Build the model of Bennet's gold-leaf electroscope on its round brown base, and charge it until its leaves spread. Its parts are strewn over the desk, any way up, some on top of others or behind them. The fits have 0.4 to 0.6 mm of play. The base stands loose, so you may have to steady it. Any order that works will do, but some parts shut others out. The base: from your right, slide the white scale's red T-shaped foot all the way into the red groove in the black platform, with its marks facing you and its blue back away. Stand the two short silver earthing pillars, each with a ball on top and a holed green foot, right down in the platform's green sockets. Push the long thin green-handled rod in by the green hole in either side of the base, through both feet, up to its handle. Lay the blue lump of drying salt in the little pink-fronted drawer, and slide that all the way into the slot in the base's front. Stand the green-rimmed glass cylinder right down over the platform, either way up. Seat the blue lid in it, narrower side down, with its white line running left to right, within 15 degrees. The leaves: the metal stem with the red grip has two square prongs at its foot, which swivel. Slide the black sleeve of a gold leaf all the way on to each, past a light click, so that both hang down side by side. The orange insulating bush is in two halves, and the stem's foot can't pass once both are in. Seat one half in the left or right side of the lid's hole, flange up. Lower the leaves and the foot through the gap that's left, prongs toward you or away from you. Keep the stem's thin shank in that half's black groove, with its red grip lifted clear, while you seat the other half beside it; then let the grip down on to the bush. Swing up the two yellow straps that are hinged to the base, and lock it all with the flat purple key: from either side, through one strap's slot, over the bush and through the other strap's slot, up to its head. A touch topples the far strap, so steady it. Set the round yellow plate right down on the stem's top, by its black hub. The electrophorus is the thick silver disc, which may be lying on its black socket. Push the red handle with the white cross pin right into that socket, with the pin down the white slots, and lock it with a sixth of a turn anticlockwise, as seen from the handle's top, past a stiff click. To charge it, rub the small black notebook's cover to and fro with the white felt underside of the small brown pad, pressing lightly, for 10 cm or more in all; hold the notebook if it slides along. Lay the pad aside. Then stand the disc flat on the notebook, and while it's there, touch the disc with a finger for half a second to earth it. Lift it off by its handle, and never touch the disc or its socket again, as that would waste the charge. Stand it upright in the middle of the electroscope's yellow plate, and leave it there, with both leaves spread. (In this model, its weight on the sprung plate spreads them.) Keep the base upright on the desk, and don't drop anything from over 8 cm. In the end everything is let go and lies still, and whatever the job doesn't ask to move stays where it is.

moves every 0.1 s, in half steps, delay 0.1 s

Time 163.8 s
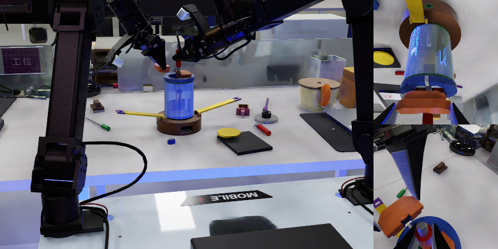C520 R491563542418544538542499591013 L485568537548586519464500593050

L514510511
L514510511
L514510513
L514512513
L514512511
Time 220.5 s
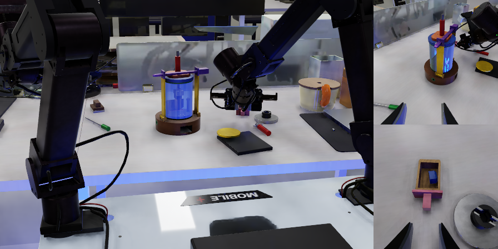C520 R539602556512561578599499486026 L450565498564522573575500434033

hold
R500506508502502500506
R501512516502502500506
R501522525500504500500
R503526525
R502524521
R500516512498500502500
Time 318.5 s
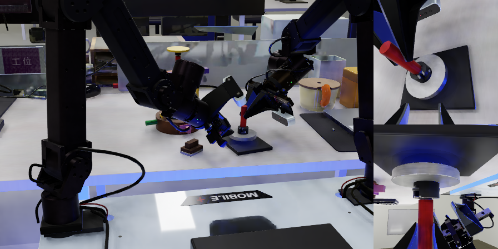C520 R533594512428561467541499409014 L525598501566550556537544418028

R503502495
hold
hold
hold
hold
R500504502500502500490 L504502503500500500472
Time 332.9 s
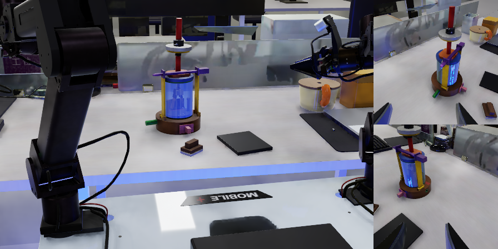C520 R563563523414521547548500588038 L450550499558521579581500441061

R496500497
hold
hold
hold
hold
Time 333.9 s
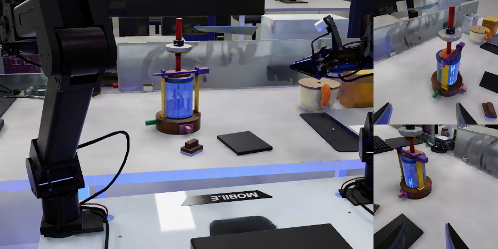C520 R562563523414521547547499588038 L450550499558521579581500441061

hold
hold
hold
hold
hold
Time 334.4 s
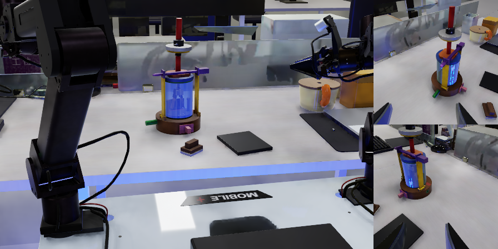C520 R562563523414521547547499588038 L450550499558521579581500441061

hold
hold
hold
hold
hold
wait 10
done
